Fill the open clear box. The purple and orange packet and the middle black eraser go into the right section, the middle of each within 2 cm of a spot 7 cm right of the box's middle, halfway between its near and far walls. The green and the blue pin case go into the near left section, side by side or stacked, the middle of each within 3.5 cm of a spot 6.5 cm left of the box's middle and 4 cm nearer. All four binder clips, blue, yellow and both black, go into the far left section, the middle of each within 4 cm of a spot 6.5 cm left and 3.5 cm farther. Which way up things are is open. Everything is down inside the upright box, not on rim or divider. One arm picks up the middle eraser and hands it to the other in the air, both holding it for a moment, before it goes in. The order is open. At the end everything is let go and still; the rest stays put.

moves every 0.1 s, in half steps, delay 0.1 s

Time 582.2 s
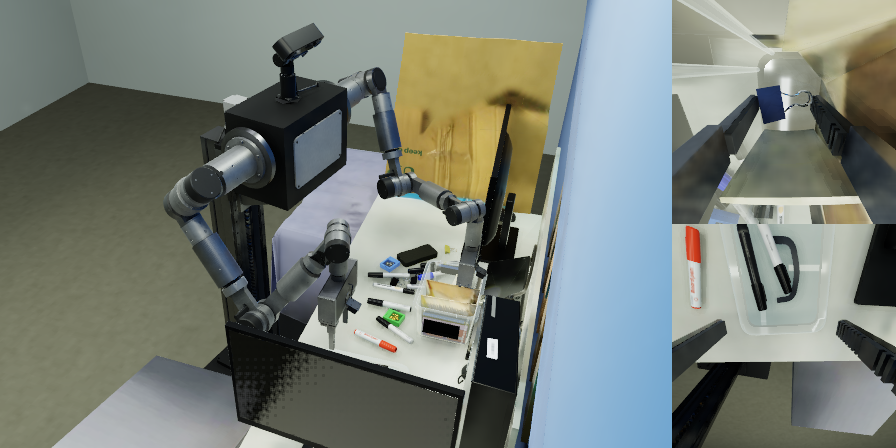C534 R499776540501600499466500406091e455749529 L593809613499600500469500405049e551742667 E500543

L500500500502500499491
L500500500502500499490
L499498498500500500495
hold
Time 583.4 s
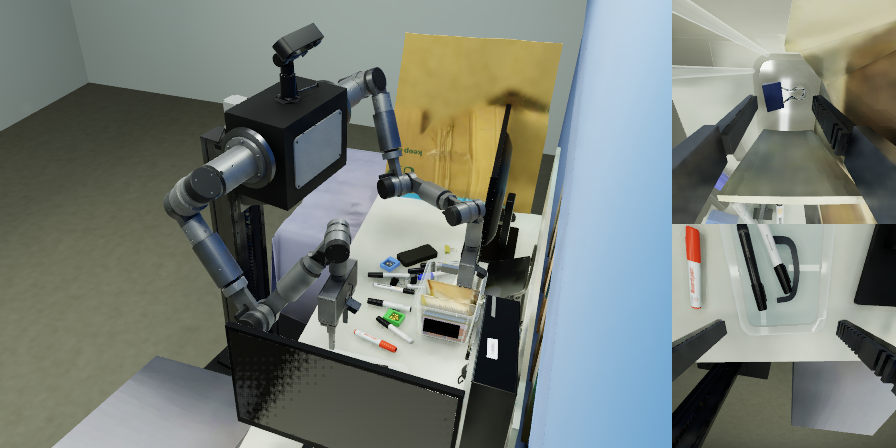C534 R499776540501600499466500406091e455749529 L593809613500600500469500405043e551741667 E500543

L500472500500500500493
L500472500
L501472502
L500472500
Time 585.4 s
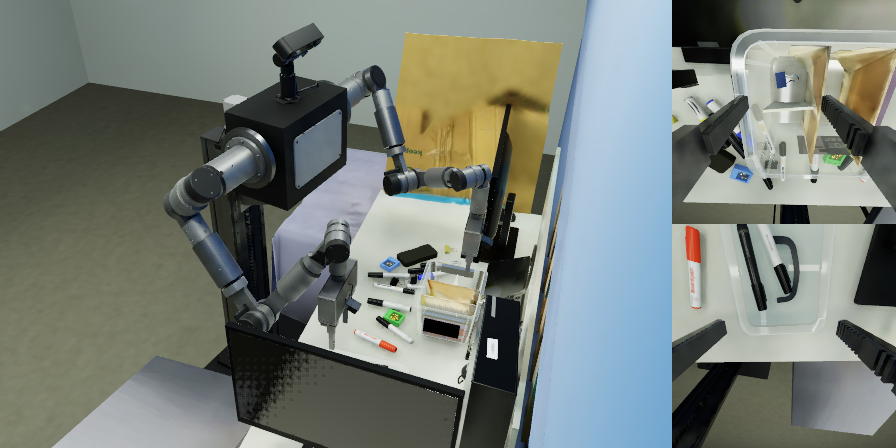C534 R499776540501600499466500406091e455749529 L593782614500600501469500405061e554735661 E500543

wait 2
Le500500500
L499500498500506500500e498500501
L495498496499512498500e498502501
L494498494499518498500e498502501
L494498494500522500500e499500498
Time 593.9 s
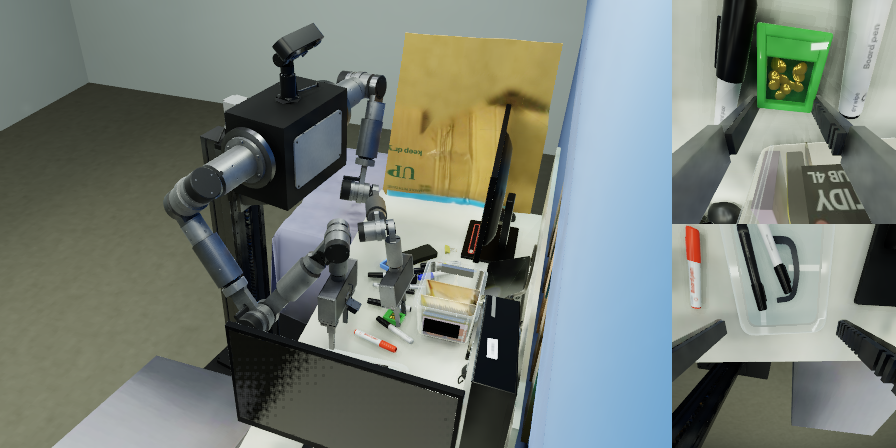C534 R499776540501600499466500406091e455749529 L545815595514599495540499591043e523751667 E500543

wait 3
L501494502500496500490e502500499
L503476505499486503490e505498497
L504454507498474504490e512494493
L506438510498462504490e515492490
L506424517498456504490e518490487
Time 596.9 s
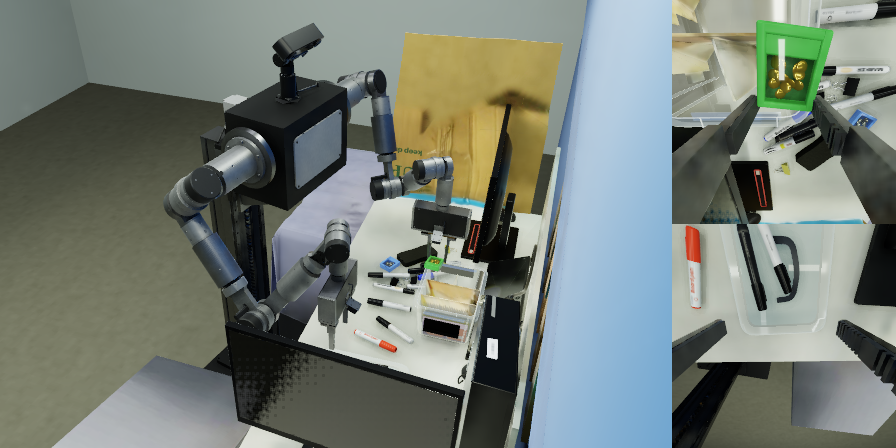C534 R499776540501600499466500406091e455749529 L573782625500600501404500529043e546746671 E500543

L514498508500490500490e507498503
hold
hold
hold
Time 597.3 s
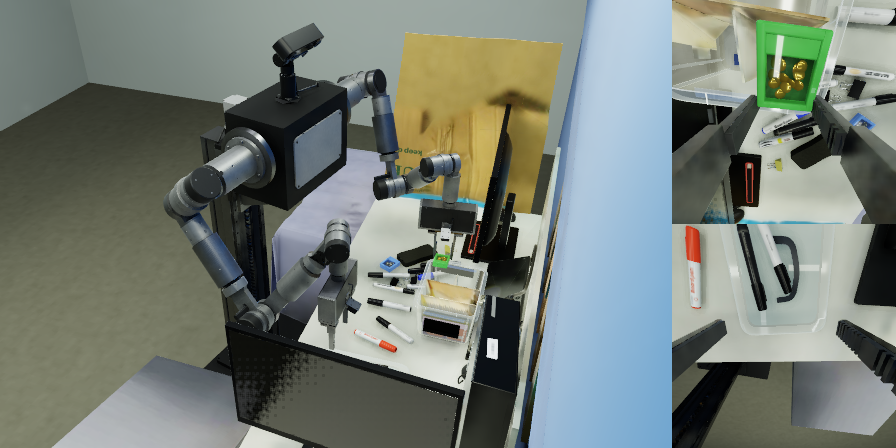C534 R499776540501600499466500406091e455749529 L577781627500600501402500519043e548746672 E500543

hold
L502508492
L505518485
L504512491
L500514496
L498524497
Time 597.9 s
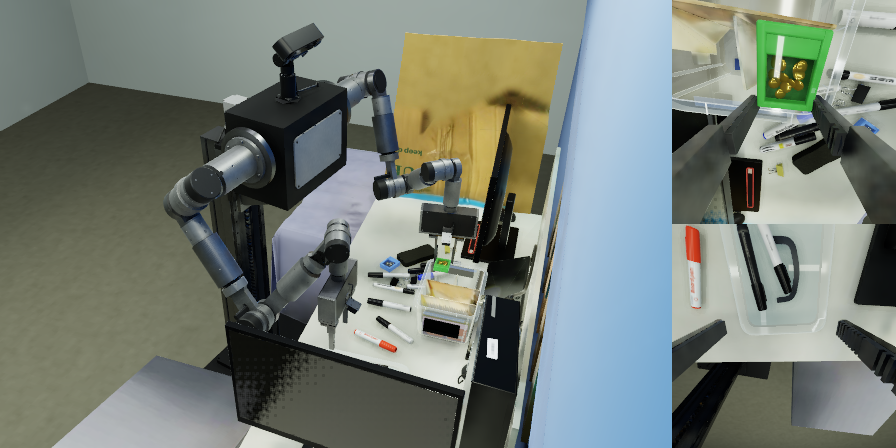C534 R499776540501600499466500406091e455749529 L577784625500600501402500519043e548746673 E500543

L499528498
L499528498
L499526498
L499526498
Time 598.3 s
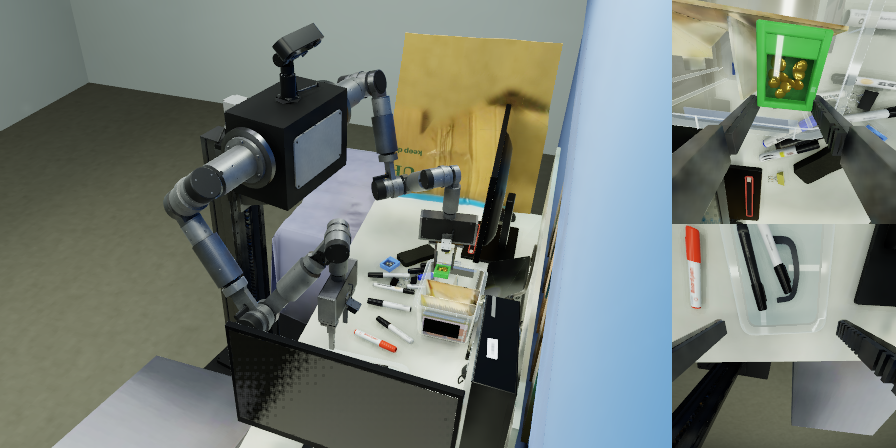C534 R499776540501600499466500406091e455749529 L577789624500600500402500519043e547748674 E500543

L499526498
L499520498
L499518498
L499518498
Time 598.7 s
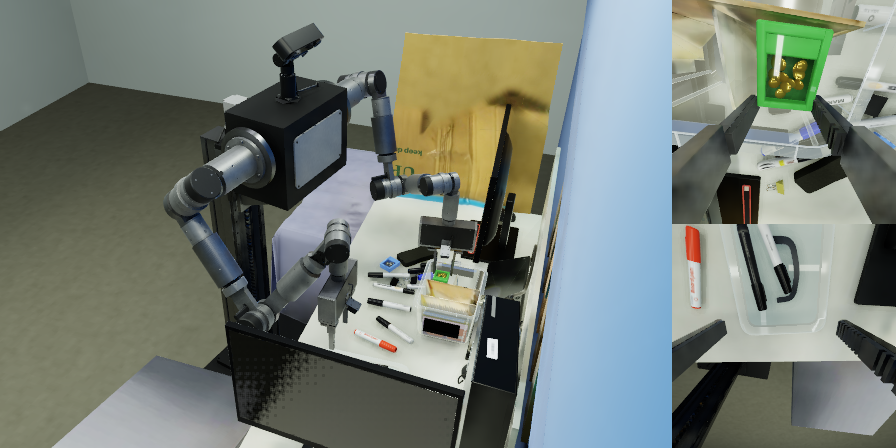C534 R499776540501600499466500406091e455749529 L577794623500600500402500519043e546749676 E500543

L500516500
L500516500
L499514498
L499512498
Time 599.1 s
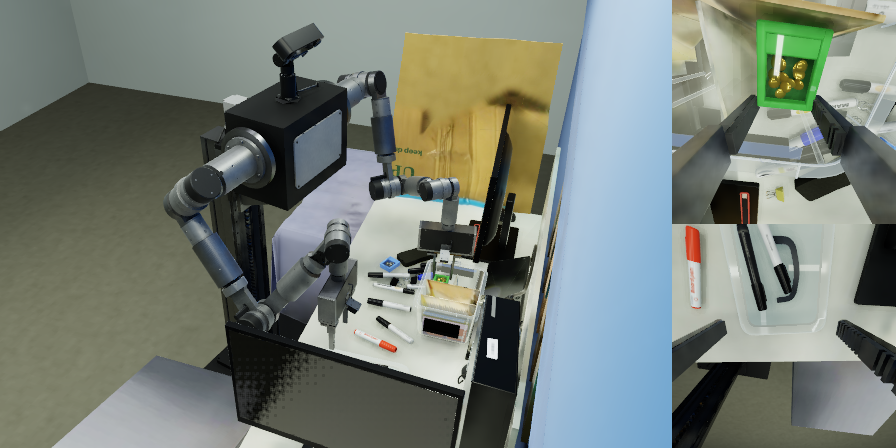C534 R499776540501600499466500406091e455749529 L577798623500600500402500519043e545750677 E500543

L500510500
L500510500
L499510498
L499508498
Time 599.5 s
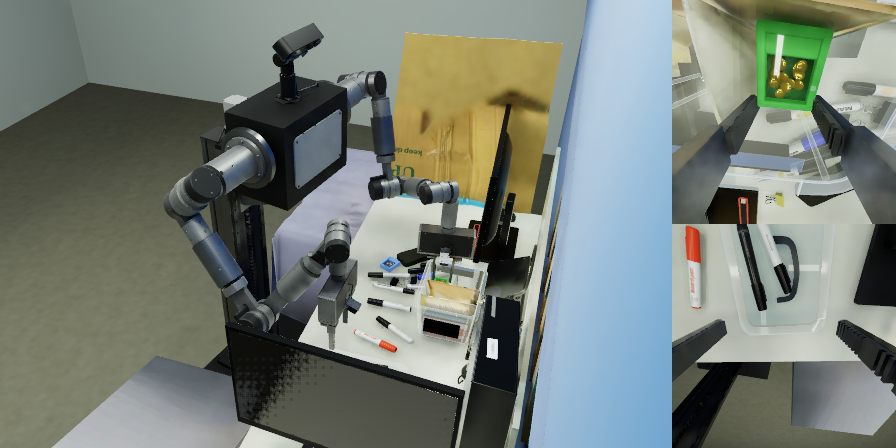C534 R499776540501600499466500406091e455749529 L577801623500600500402500519043e545750678 E500543

L500506500
L500508500
L500508500
L500506500
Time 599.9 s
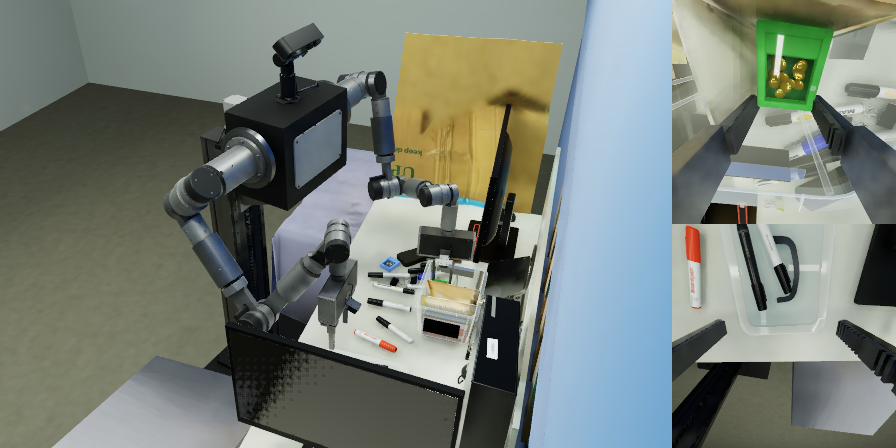C534 R499776540501600499466500406091e455749529 L577802623500600500402500519043e545750678 E500543

L500506500
L499508498
L499508498
L500506500
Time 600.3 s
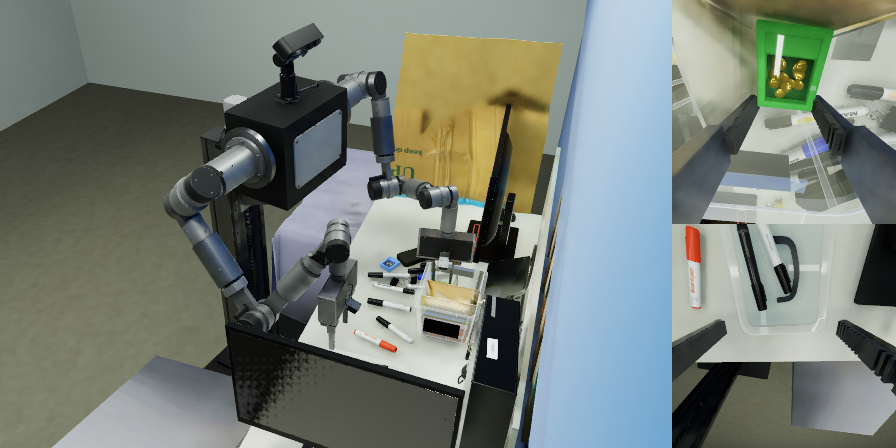C534 R499776540501600499466500406091e455749529 L577804622500600500402500520043e544751678 E500543

L500506500
L500506500
hold
hold
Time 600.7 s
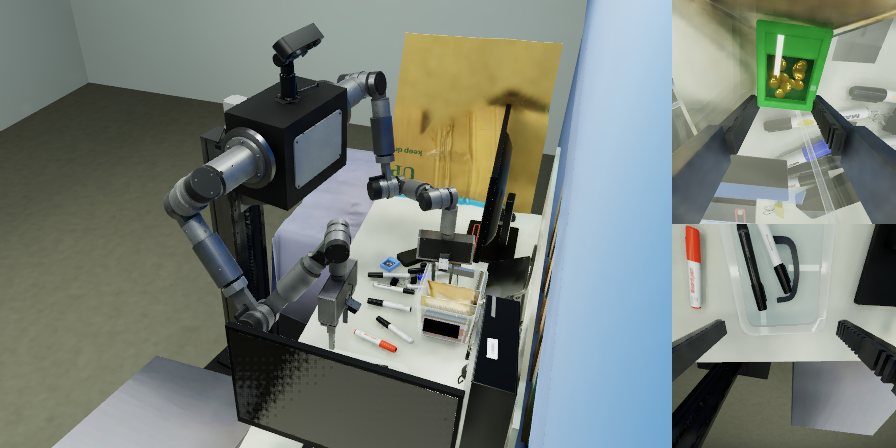C534 R499776540501600499466500406091e455749529 L577805622500600500402500519043e544751679 E500543

hold
hold
L500500500500500500514
hold
hold
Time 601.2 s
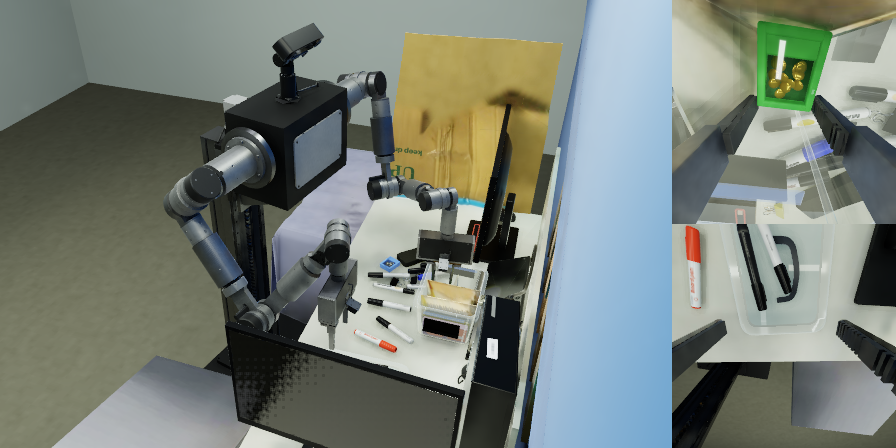C534 R499776540501600499466500406091e455749529 L577805622500600500402500520047e544751679 E500543

L500500500500500500496
L500500500500500500495
hold
hold
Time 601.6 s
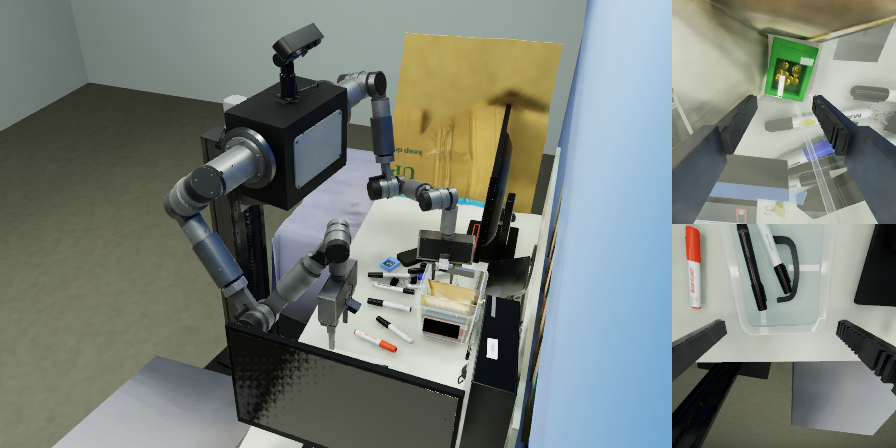C534 R499776540501600499466500406091e455749529 L577805622501600500402501520046e544751679 E500543

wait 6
L502486499
L503476498
L502472496
L502472496
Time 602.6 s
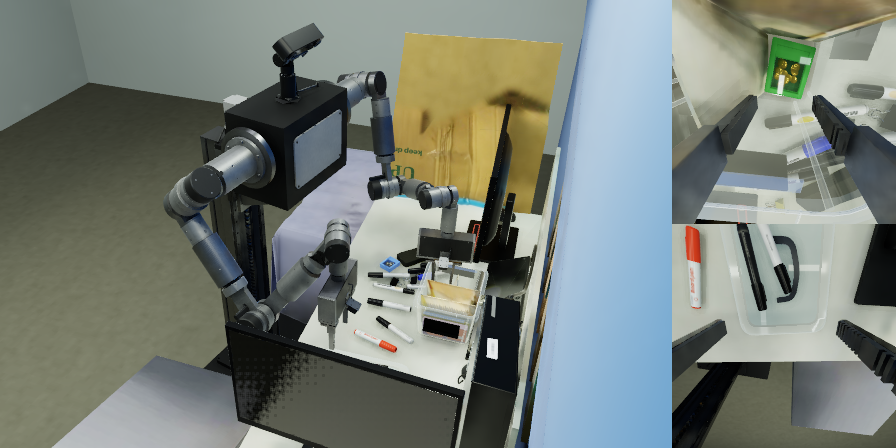C534 R499776540501600499466500406091e455749529 L577803622500600501402500520046e545750678 E500543

L503472498
L503472498
L502476496
L502476496
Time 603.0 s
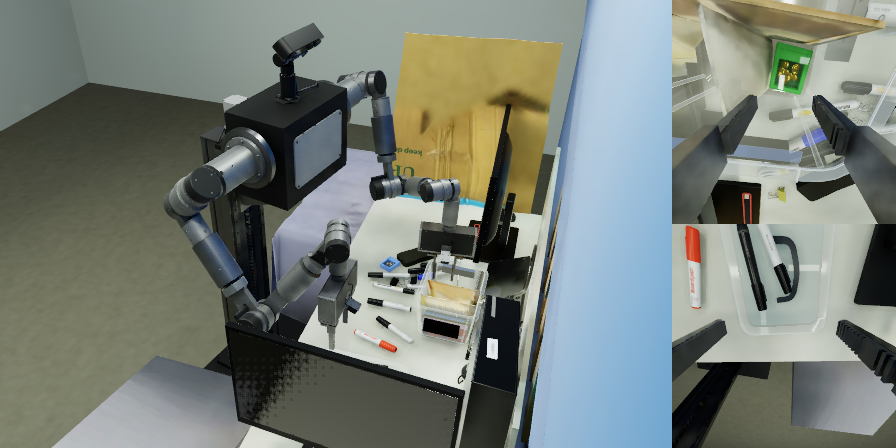C534 R499776540501600499466500406091e455749529 L578797622500600501402500520046e546749676 E500543

L503472498
L503470498
L503472498
L502472496
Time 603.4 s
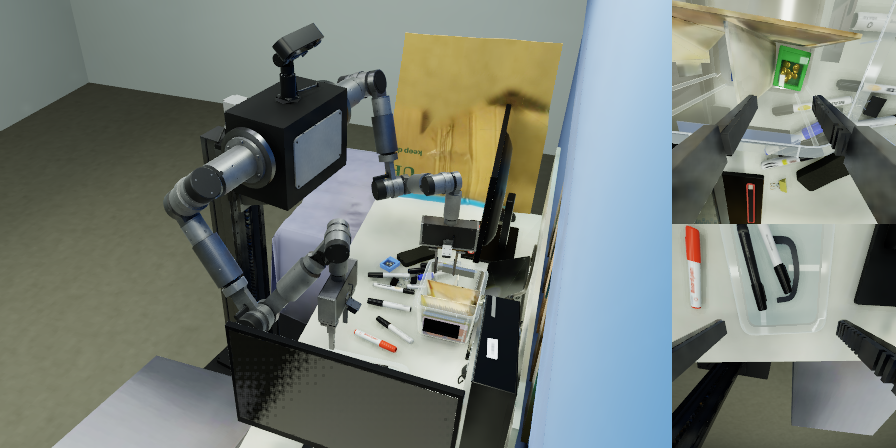C534 R499776540501600499466500406091e455749529 L578792622500600501402500520046e547747673 E500543

L503472498
L502476499
L501474497500500500515
L501472497500500500515
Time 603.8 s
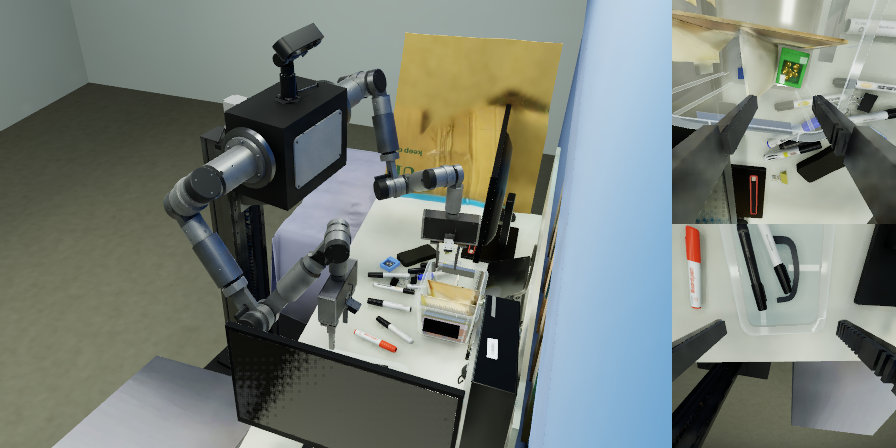C534 R499776540501600499466500406091e455749529 L579786621500600501402500520050e549745671 E500543

L502474499500500500507
L500488500
hold
hold
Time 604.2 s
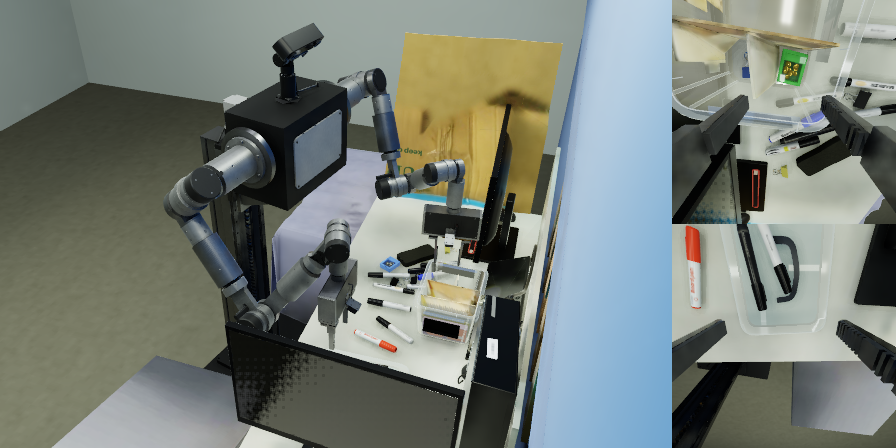C534 R499776540501600499466500406091e455749529 L579782621500600501402500520061e550744669 E500543

hold
L494496501e499502503
L478488509497498499500e500508512
L458480519e499514522
L440476533497498499500e497518530
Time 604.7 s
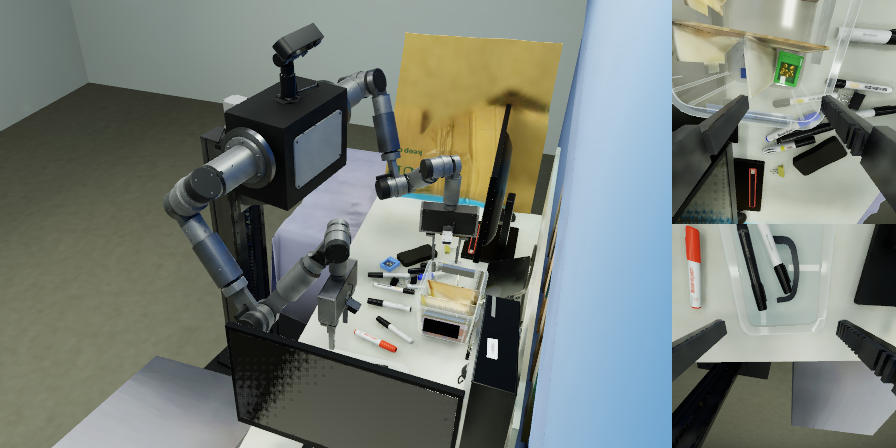C534 R499776540501600499466500406091e455749529 L576780622501600499402501519061e550745671 E500543

L430476543496500500500e496520535
L429480552e496520535
L434484553499504503500e496516531
L448486544e496512524
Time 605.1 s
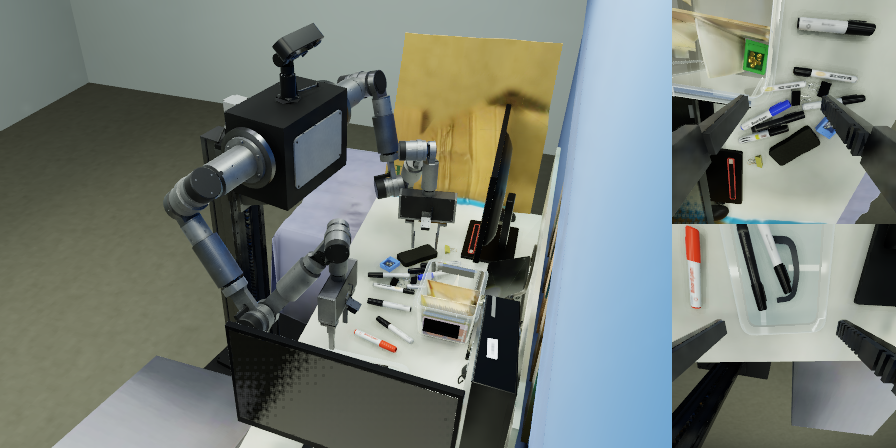C534 R499776540501600499466500406091e455749529 L561775631500600497402501518061e549748677 E500543

L469492529e498506515
L489498512e500502507
hold
hold
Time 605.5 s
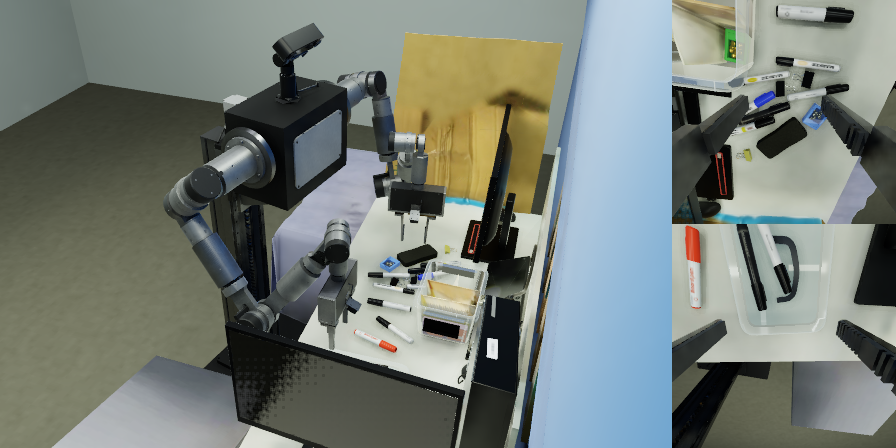C534 R499776540501600499466500406091e455749529 L555774636500600497402500520061e549750681 E500543

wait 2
L498508501498502501500e498504508
L494528499494502506500e489514531
L490552499489502512500e477526557
L489570502484502512500e464534579
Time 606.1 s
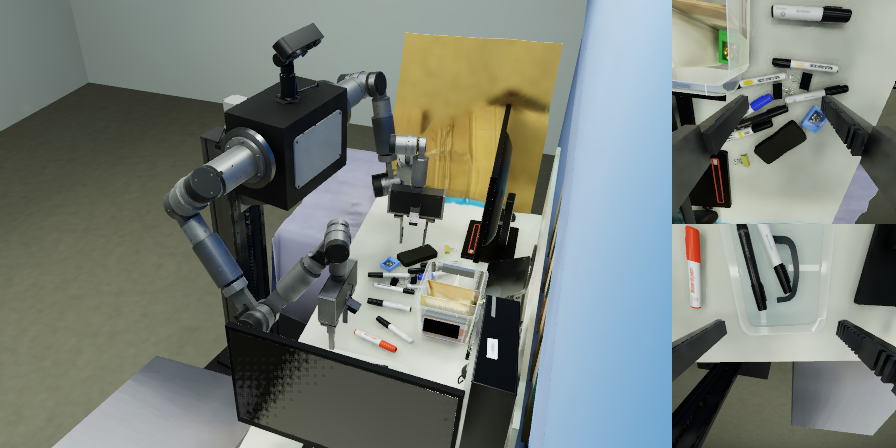C534 R499776540501600499466500406091e455749529 L554778636496600494402498521061e547752686 E500543

L496578509482502509500e457532593
L504582518483502506500e451528603
L512574528484502501500e453518598
L514564534486502497500e455510590
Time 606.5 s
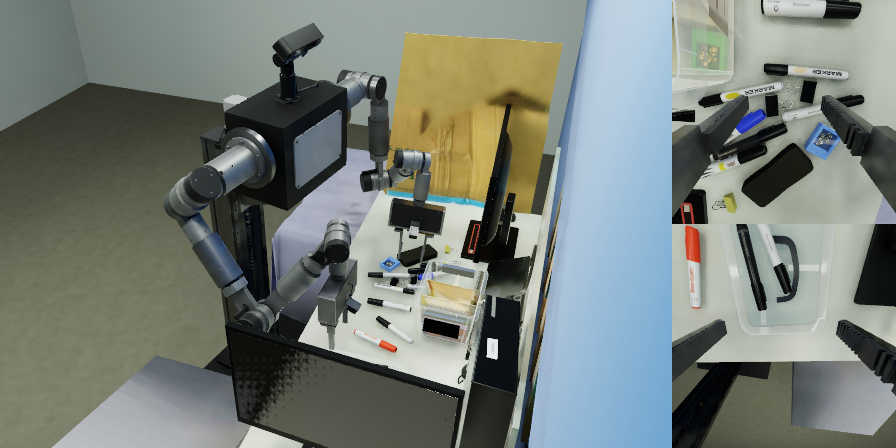C534 R499776540501600499466500406091e455749529 L555794638490598480403495524061e538758704 E500543

L515546528490502495500e466502571
L510528520495500496500e479500542
L503510508e492500514
hold
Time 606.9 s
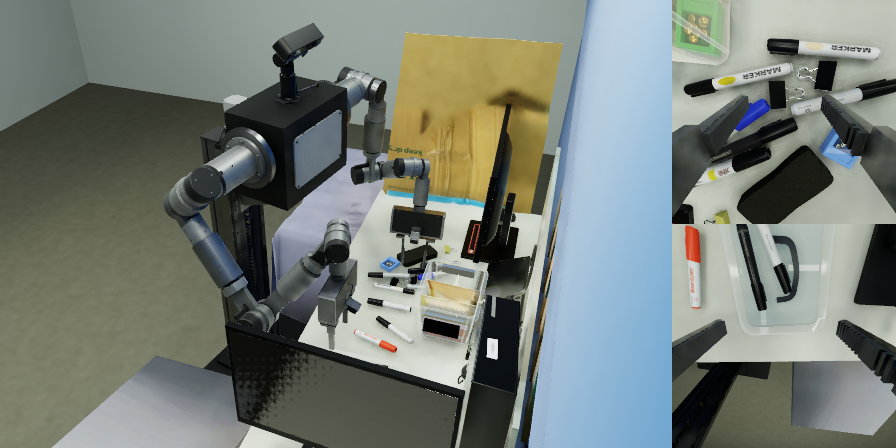C534 R499776540501600499466500406091e455749529 L557803643493596474403500525061e532760717 E500543

hold
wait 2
L500516496e500500504
L498546489e495498515
L495552492e493498516
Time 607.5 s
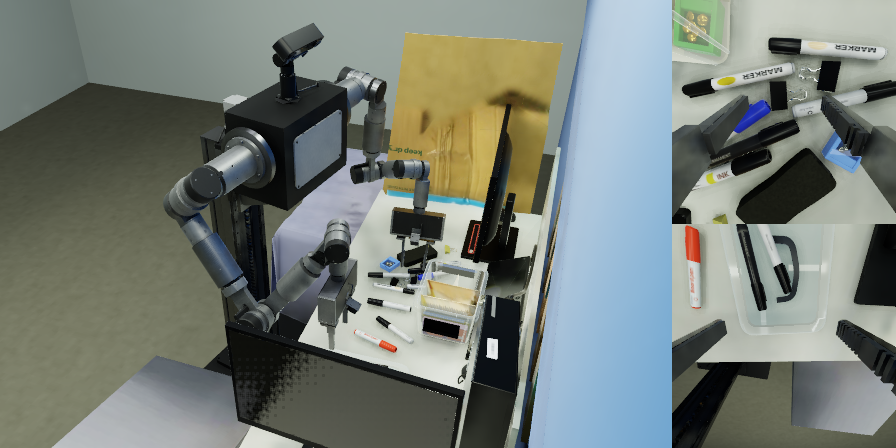C534 R499776540501600499466500406091e455749529 L557806642493596473403500524061e532759718 E500543

L496526498e495500508
L500504500
hold
hold
